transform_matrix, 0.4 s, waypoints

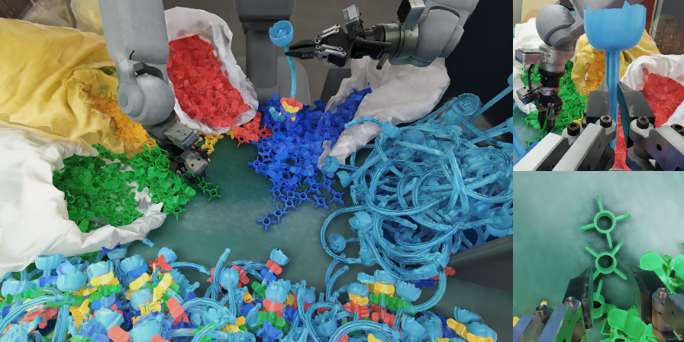R 657 -186 47, 13 18 -98, 81 -58 0, 33. L 490 43 341, 5 -99 -9, -100 -6 6, 10. Camera 983 -26 757, -45 0 -89, -1 100 0
right matrix: 0.566 0.815 0.127 0.657 0.794 -0.580 0.180 -0.186 0.221 -0.001 -0.975 0.047; gripper: 0.033
left matrix: 0.062 -0.997 0.052 0.490 -0.085 -0.057 -0.995 0.043 0.994 0.058 -0.088 0.341; gripper: 0.010

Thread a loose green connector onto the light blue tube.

right matrix: 0.563 0.819 0.113 0.659 0.799 -0.574 0.177 -0.177 0.210 -0.009 -0.978 0.023; gripper: 0.034
left matrix: 0.062 -0.997 0.052 0.490 -0.086 -0.057 -0.995 0.043 0.994 0.057 -0.090 0.341; gripper: 0.000
